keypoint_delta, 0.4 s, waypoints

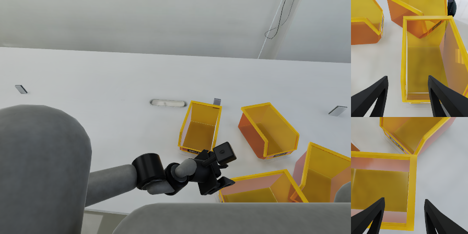R 589 470 325, -52 79 34, 55 1 83, 50. L 150 475 229, 86 50 14, 16 0 -99, 48. Base. Camera 671, 0 72 70, 100 0 0

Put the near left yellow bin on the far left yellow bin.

R489554507498500497503500504 L508547516501499495499499504 B500500500
